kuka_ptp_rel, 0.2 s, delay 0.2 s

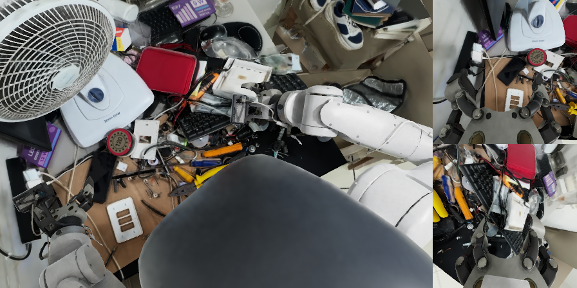R joints -115 -31 105 -139 -58 -13 52, 363 -267 183, 66 24 -71, 66 -63 40, 77. L joints 88 -85 -94 -126 77 -6 -65, 459 242 195, 80 -13 -59, -14 -99 3, 121. Camera 166 -6 1009, 18 -15 -97, -63 -78 0

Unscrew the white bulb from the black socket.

R: PTP_REL {A1 -5.54, A2 0.10, A3 0.20, A4 -0.09, A5 -9.29, A6 -2.55, A7 -4.15}
R: GRIP(63.4)
